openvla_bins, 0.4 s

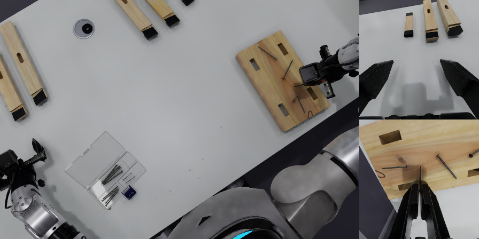R 315 -91 757, -24 24 94, -25 -95 18, 1. L -393 76 739, -48 -59 65, 85 -48 19, 85. Camera 773, 0 -18 -98

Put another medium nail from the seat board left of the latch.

124 130 110 128 127 128 0 128 128 128 128 128 128 255
